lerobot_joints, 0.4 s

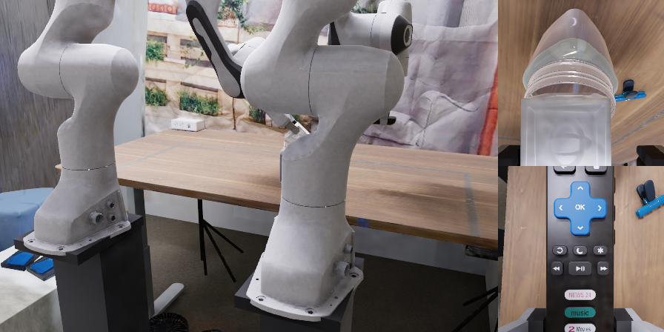R joints 1 1 -7 -141 0 141 -54, 477 -305 209, 1 0 -100, 100 4 1, 41. L joints 6 20 -40 -130 -97 165 0, 479 -59 169, 26 -66 -71, 94 35 2, 73. Camera -679 -429 417, 88 39 -29, 40 -92 0
{"right_j1.pos": 0.7, "right_j2.pos": 0.6, "right_j3.pos": -7.2, "right_j4.pos": -140.6, "right_j5.pos": 0.3, "right_j6.pos": 141.4, "right_j7.pos": -54.4, "right_grip.pos": 52, "left_j1.pos": 6.5, "left_j2.pos": 19.9, "left_j3.pos": -40.2, "left_j4.pos": -130.5, "left_j5.pos": -97.3, "left_j6.pos": 164.8, "left_j7.pos": -0.3, "left_grip.pos": 93}

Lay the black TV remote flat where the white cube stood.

{"right_j1.pos": 8.2, "right_j2.pos": 4.0, "right_j3.pos": 0.3, "right_j4.pos": -132.2, "right_j5.pos": 0.0, "right_j6.pos": 136.3, "right_j7.pos": -38.6, "right_grip.pos": 0, "left_j1.pos": 14.6, "left_j2.pos": 4.3, "left_j3.pos": -34.0, "left_j4.pos": -136.3, "left_j5.pos": -67.4, "left_j6.pos": 146.1, "left_j7.pos": -22.8, "left_grip.pos": 100}
